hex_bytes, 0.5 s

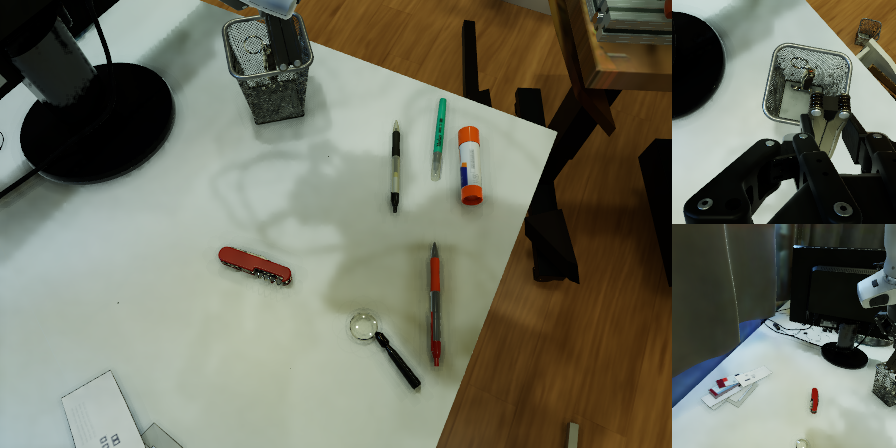R -58 326 414, -20 86 47, 91 -1 41, 29. Camera 544, 0 89 46, 100 0 0

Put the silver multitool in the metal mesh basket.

88D81588D7469498CEFEE
